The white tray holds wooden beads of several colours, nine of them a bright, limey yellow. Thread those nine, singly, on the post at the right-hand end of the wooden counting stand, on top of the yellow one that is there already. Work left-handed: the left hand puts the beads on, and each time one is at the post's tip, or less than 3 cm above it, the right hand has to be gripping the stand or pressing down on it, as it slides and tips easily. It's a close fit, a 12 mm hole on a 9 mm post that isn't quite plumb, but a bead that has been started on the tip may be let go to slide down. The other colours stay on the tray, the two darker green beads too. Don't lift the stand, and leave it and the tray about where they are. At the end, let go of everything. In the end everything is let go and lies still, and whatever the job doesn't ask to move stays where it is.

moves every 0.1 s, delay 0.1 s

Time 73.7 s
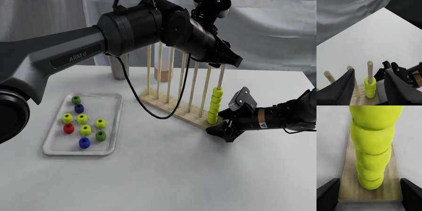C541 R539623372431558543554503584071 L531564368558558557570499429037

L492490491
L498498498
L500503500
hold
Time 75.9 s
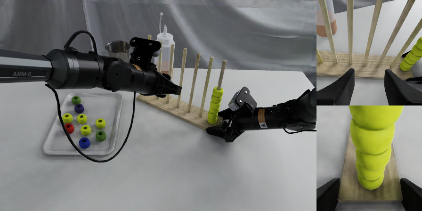C541 R539623372431558543554503584071 L495592372546559566587487452037

L415545495500476503500
L414541489500476505500
L416536485500478507500
L424530481500480508500
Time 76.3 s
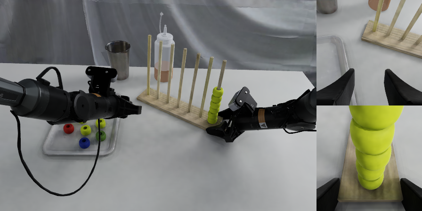C541 R539623372431558543554503584071 L466607368523562575597491477037

L435523480501484508500
L450516483500487507500
L467510488500492505500
L484505494500496503500
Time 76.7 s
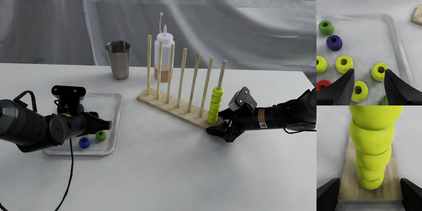C541 R539623372431558543554503584071 L448613362506562578600499493037

L494502498
hold
hold
hold
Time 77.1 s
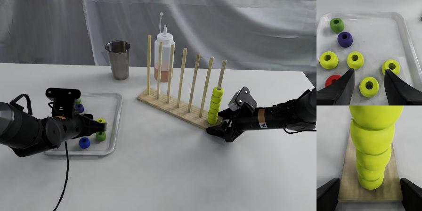C541 R539623372431558543554503584071 L447613362504562578600501495037

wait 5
L501506501
L500511502
L500510502
L501511502
L500511501
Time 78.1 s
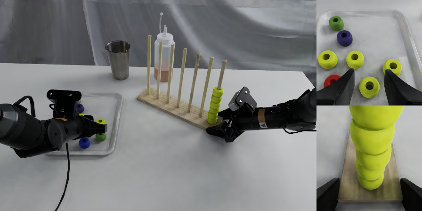C541 R539623372431558543554503584071 L446615362504562578600501495037

L500512501
L500511500
L500512500
L500512499
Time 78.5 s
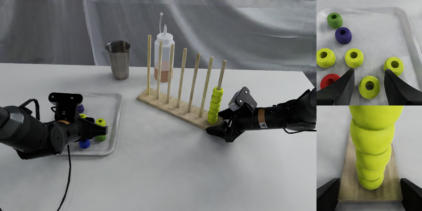C541 R539623372431558543554503584071 L446617363504562579600501495037

L500510499
L500507499
L500505499
L500504499
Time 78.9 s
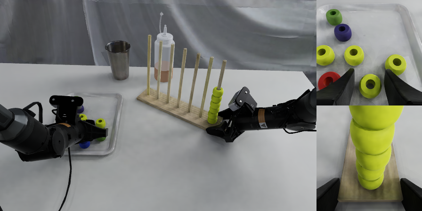C541 R539623372431558543554503584071 L446619363503562579600501495037

L500504499
L500504499
L500504499
L500502499
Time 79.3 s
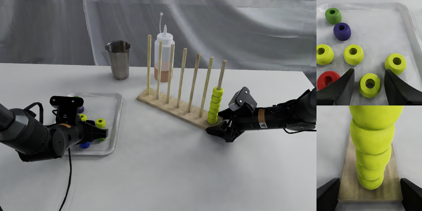C541 R539623372431558543554503584071 L446620363504562578600501495037

hold
hold
hold
L500500500500500500474
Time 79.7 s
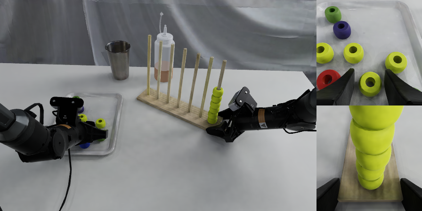C541 R539623372431558543554503584071 L446620363504562578600501495037

L500500500500500500474
L500500500500500500485
L500500500500500500485
L500500500500500500485
L500480500
L500460500
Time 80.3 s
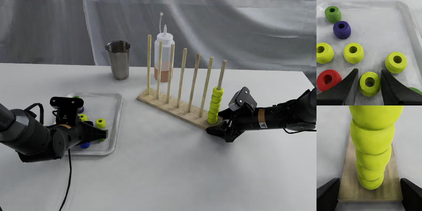C541 R539623372431558543554503584071 L446620362504562578600501495027

L516462501500508500490
L532474503501516499490
L531488502500515499490
L535486501500517499490
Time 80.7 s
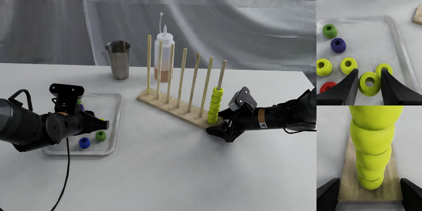C541 R539623372431558543554503584071 L450611363510562578599502486027

L539481501501518499490
L535481501501516498490
L542475501501518499490
L548469500501520499490
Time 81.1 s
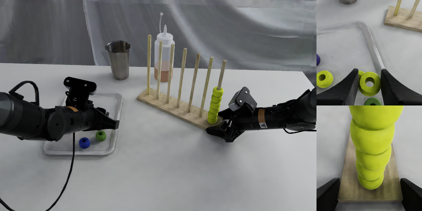C541 R539623372431558543554503584071 L462607363525562575595500467027

L558462500502519499490
L562457500502517499490
L564456500502514499490
L563456500501512499490
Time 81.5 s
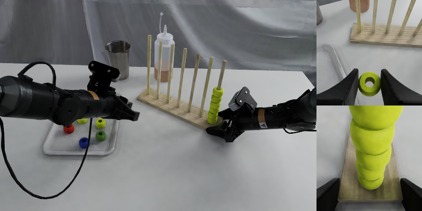C541 R539623372431558543554503584071 L481595364541560569586500449027

L563458499501512499490
L563461499500511500490
L562464498500510500490
L562463498500510500490
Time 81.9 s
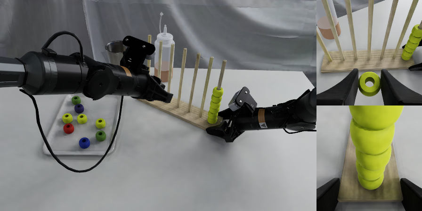C541 R539623372431558543554503584071 L500583365550557565580500440027

L561463499500509500490
L561462499500509500490
L562462501500508500490
L561462503500508500490
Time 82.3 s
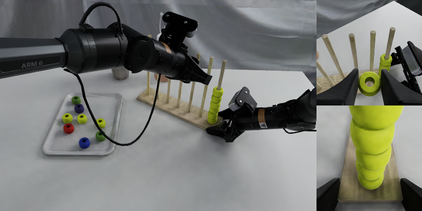C541 R539623372431558543554503584071 L523570367557556560573500431027

L545476508499505500490
L527490510
L515500511
L509502510499500501490
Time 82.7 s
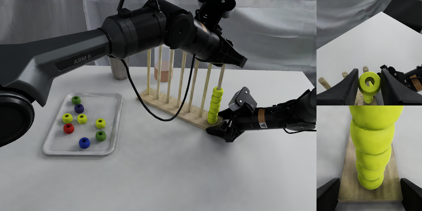C541 R539623372431558543554503584071 L536565370560556558569500428027

L507499509
L505496507
L504495506
L504495506
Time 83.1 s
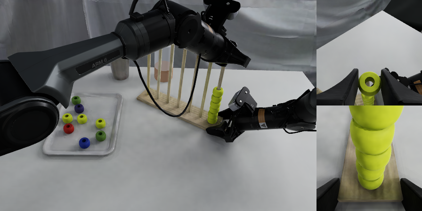C541 R539623372431558543554503584071 L539567373559556558570500428027

L504496506500499500490
L504496505
L502496502
L500495500
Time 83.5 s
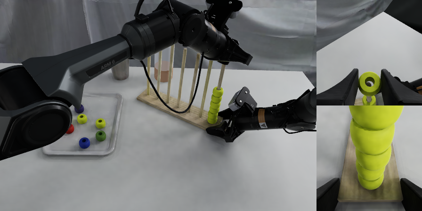C541 R539623372431558543554503584071 L540567376559556558570500429027

L499494499
L499494499
L499494499
L499494499
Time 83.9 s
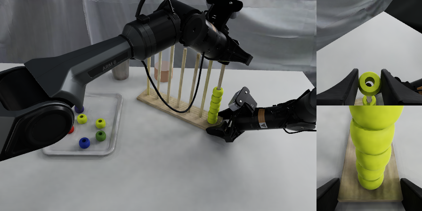C541 R539623372431558543554503584071 L540567376559557558570500429027

L500495499
L500497499
L500498499
hold
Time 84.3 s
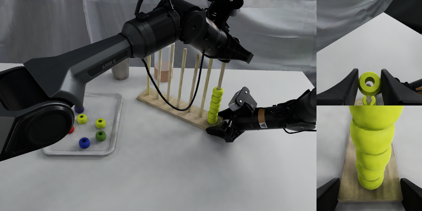C541 R539623372431558543554503584071 L540566376559556558570500429027

hold
L500502501
L499504501
L499507501
L500510502
L501507502
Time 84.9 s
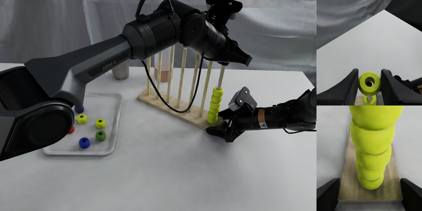C541 R539623372431558543554503584071 L540569376558557558570500429027

L501507501
L501506501
L501505500
hold
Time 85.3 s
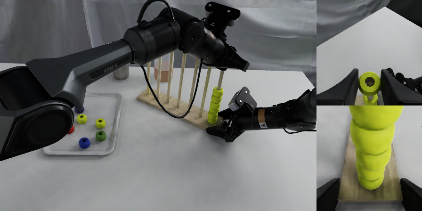C541 R539623372431558543554503584071 L540572376558558557570500429027

L501497500
L501495500
L500494500
L500494500
L500494500
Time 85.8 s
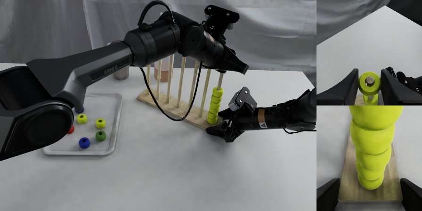C541 R539623372431558543554503584071 L540573376558558557570500429027

L500495500
L500496500
hold
hold
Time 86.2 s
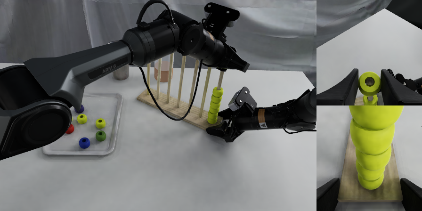C541 R539623372431558543554503584071 L540571376559556558570500429027

hold
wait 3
L501500500500500500514
L500500500500500500505
hold
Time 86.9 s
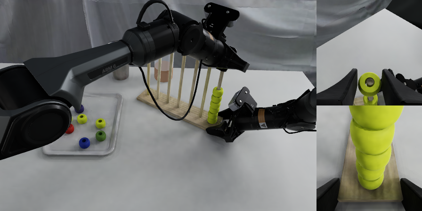C541 R539623372431558543554503584071 L540572376559557558570500429036

hold
hold
hold
hold
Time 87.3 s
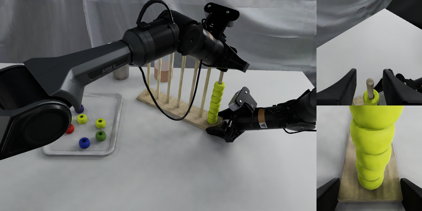C541 R539623372431558543554503584071 L540572376559557558570500429033

L496493496
L492486492
L483479483500500500505
L476476477499500500505
L472476473
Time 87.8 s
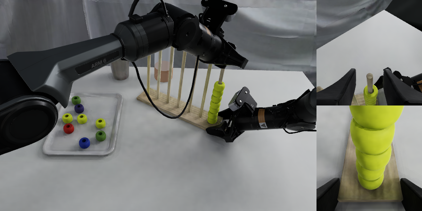C541 R539623372431558543554503584071 L535566372559557558570500429036

L472475473
L482484481
L492493490
L499501497
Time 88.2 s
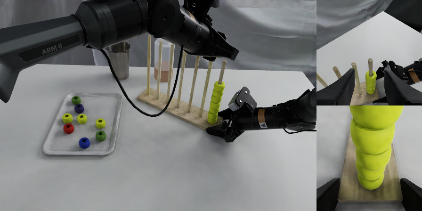C541 R539623372431558543554503584071 L528557365559556559570500429036

L500506499
L501505499
L501504500
L501502500
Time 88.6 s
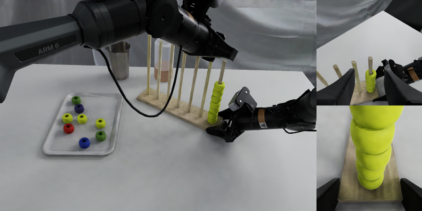C541 R539623372431558543554503584071 L528558365559556558571500429036

hold
hold
L501503500
L501508500499501498500
L502515501498501496500
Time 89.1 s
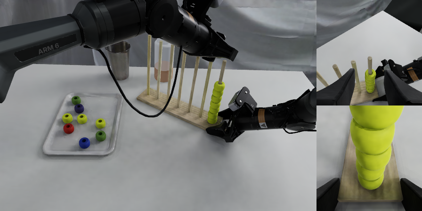C541 R539623372431558543554503584071 L528559365559556558570499429036

L500523502496501494500
L497526504495499492500
L491530508495496490500
L483533512495492489500
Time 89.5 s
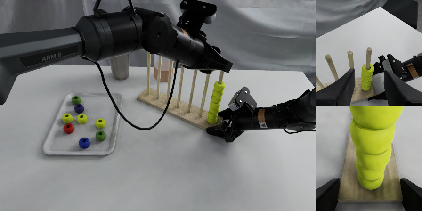C541 R539623372431558543554503584071 L527569365563556554570489430036

L473536516496487488500
L461538519497482490500
L447540522498477492500
L433543522499473496500
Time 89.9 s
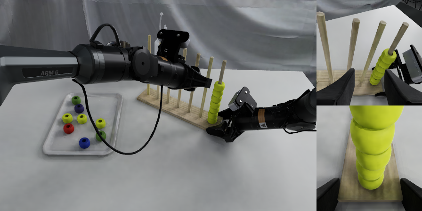C541 R539623372431558543554503584071 L516585370557553562580479444036

L421546519499470500500
L411547512499467505500
L405545504498467510500
L405541496498469513500
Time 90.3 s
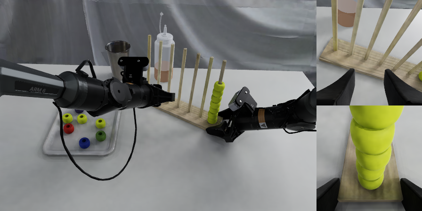C541 R539623372431558543554503584071 L492600375534556575594480472036

L410534489497473514500
L422527485497477513500
L439518485498483511500
L461510489499489508500
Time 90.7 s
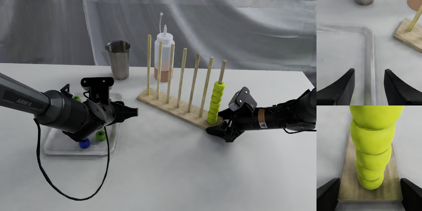C541 R539623372431558543554503584071 L460613371498562578600497505036

L481503494500495504500
L493498498
L498497499
L499497499
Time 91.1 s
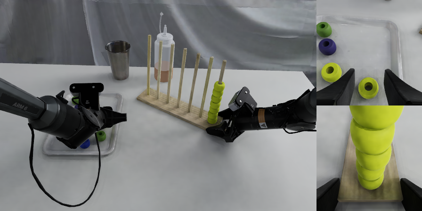C541 R539623372431558543554503584071 L456614369492562578600501509036

L500498499
hold
hold
hold
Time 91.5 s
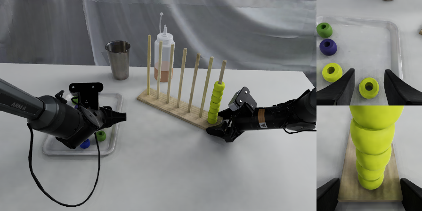C541 R539623372431558543554503584071 L456614369492562578600501509036

hold
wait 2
L500505502
L500509503
L500509503
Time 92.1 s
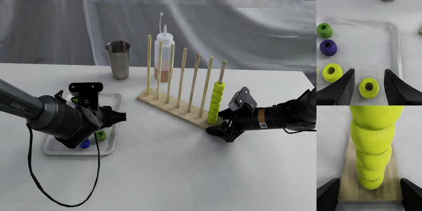C541 R539623372431558543554503584071 L456614370493561579600501508036

L499512502
L499513501
L499513501
L499513501
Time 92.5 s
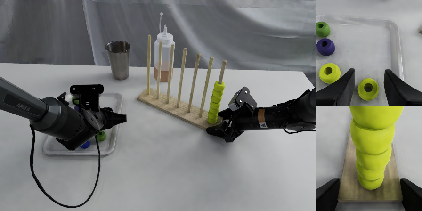C541 R539623372431558543554503584071 L456616370493561579600501508036

L499513501
L498514500
L498512500
L499509500
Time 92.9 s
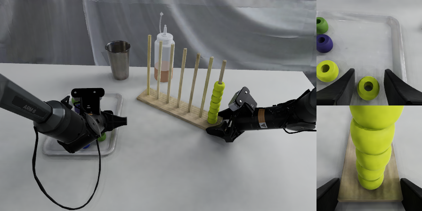C541 R539623372431558543554503584071 L456619370493561579600501508036

L499506500
L499505500
L499505500
L499505500
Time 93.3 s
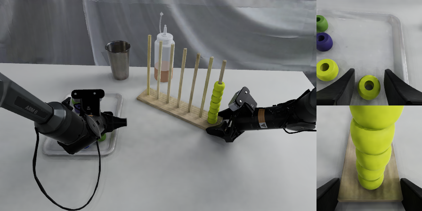C541 R539623372431558543554503584071 L455620370493561579600501508036

L499504500
L499502500
hold
hold
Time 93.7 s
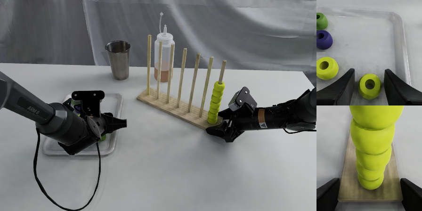C541 R539623372431558543554503584071 L455620370492562578600501509036

hold
L501501499
L501502497
L501502498
L501501498
L502500499
L502500499
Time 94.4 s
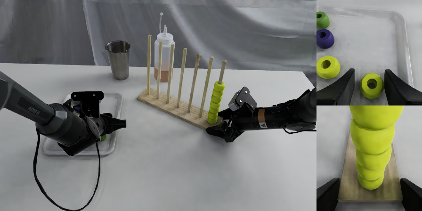C541 R539623372431558543554503584071 L455621370492562578600501510036

L502500499
L502500499
hold
L501500499500500500475
L501500499499500500475
L501500499500500500485
L500500499500500500485
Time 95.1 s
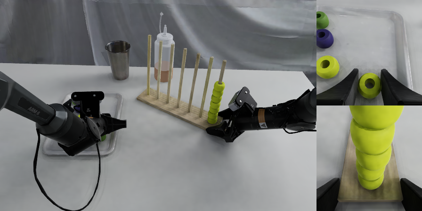C541 R539623372431558543554503584071 L455621370492562578600501509027

L500500500500500500485
L499480500
L499460500
L515455500502508500490
L533459501504516499490
L545466500506522498490
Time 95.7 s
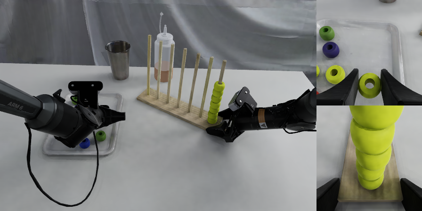C541 R539623372431558543554503584071 L457610370495560580600503504027

L551468499507525498490
L553466499507526497490
L553464499507526497490
L553464499507526496490
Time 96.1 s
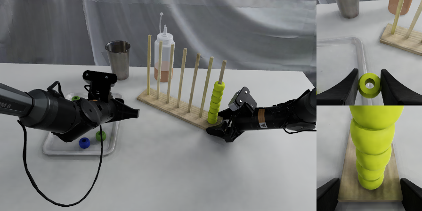C541 R539623372431558543554503584071 L470603369515556582598502481027

L553464498507525496490
L553464497507525496490
L553463496507525496490
L555461495504522497490
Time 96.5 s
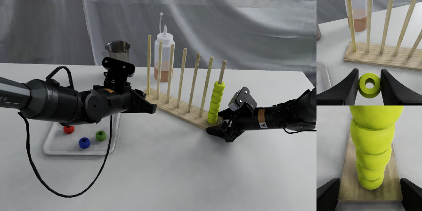C541 R539623372431558543554503584071 L489592368542548577588500452027

L556460495501518499490
L559459495498514502490
L559462495495511504490
L559465495493509506490
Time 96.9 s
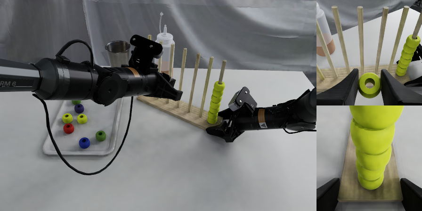C541 R539623372431558543554503584071 L509578367557547567577499436027

L558466496492508507490
L557466500494507506490
L556466502496506504490
L540479509497503502490
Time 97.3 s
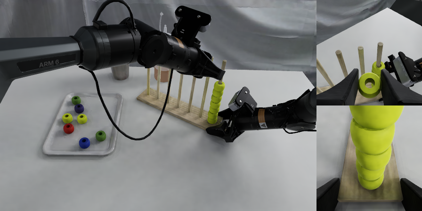C541 R539623372431558543554503584071 L530567368560554559570500429027

L524493513
L512501515
L506503516
L503501514
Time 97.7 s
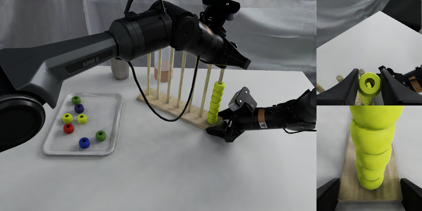C541 R539623372431558543554503584071 L538566371560556557569500428027

L502498512
L501496511
L501496510500498500490
L501496510
